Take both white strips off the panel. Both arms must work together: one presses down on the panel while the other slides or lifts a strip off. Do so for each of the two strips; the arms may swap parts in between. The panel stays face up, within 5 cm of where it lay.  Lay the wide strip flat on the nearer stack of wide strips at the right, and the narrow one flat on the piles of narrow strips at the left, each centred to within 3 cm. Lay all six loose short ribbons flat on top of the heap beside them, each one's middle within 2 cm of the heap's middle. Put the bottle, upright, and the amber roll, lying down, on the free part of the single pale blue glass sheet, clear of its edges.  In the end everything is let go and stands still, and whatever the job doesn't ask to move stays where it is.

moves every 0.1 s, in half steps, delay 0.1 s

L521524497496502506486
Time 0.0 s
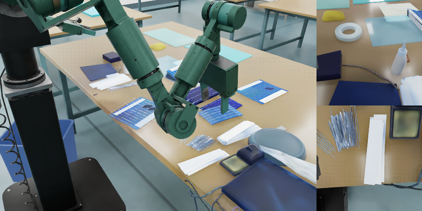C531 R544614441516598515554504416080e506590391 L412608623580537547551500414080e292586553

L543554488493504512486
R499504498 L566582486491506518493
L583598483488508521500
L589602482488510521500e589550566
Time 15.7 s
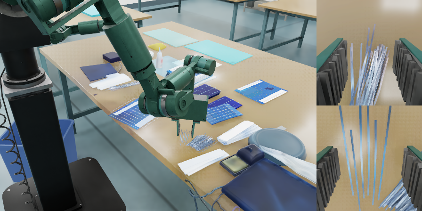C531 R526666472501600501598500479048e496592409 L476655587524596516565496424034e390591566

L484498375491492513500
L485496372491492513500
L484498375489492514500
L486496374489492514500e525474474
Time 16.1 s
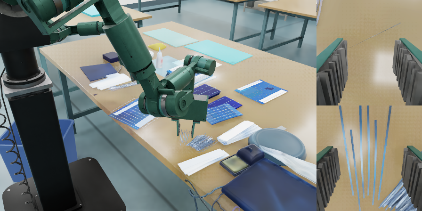C531 R526666472501600501598500479048e496592409 L473655564514598510570497428034e393588558

L485496376488492512500e531474501
L484498383490492511500
L488498406492494511500
L492496424494496510500
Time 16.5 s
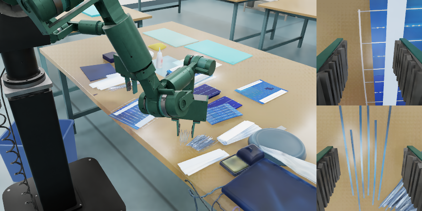C531 R526666472501600501598500479048e496592409 L469654536503600502575499433034e399581555

L495496449496496506500
L496498469
L500498487
hold
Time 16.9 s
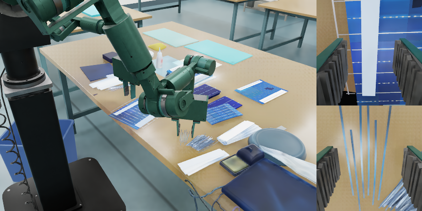C531 R526666472501600501598500479048e496592409 L468654528500600500576500435034e403577555

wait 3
R500502500
R498504501
R496506502
R498506501
R498504501
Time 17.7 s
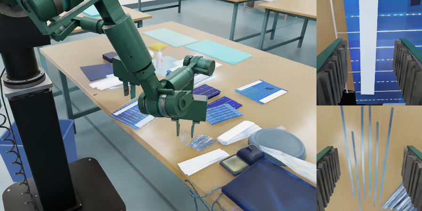C531 R526667473501600501598499479048e496592409 L468654528500600500576500435034e404577555

R500500500
hold
R499500498
R500498500
hold
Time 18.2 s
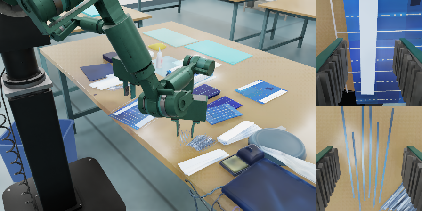C531 R526667473501600501598499480048e496592409 L468654528500600500576500435034e404577555

hold
R500502500
R498502501
R500500500
R500500500
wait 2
R500500500500500500472
R500502500500500500472
R500502500500500500481
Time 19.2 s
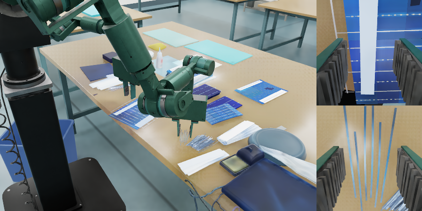C531 R525667473500600501598500480034e496592410 L468654528500600500576500435034e404577555

R500500500500500500492
hold
hold
hold
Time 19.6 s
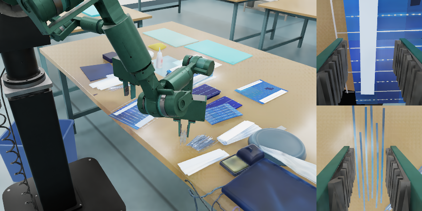C531 R525667473500600501598500480023e495592410 L468654528500600500576500435034e404577555

R503500501500500500507
R507476497
R511450495
R518460491500526500500
R527480487500554500500
R534494479500564500500
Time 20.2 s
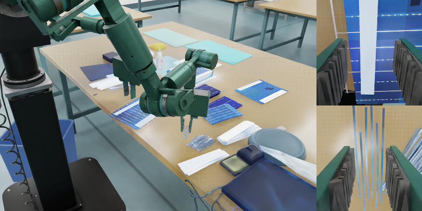C531 R529660470500600500592500461023e497592410 L468654528500600500576500435034e404577555

R540500476500566500500
R542500476500568500500
R540500476500568500500
R532502483500558500500
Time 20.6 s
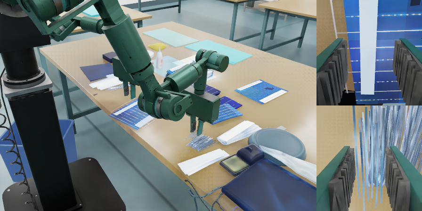C531 R537660466501600501566500425023e496592411 L468654528500600500576500435034e404577555

R523504487500546500500
R516516492500526500500
R513526494500510500500
R505516497
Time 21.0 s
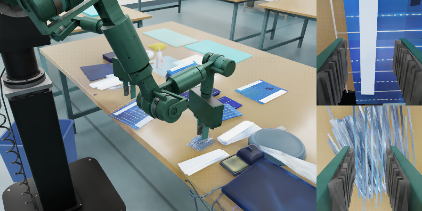C531 R541662464501600501542500409023e495592412 L468654528500600500576500435034e404577555

R502504499
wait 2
R500502500
R500504500
R499504498
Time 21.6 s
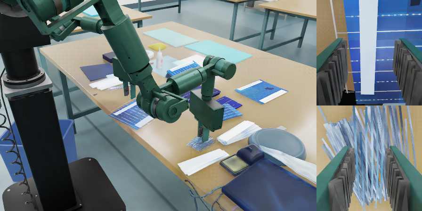C531 R542664463501600501542500409023e495592412 L468654528500600500576500435034e404577555

R500504500
R500506500
hold
R500502500
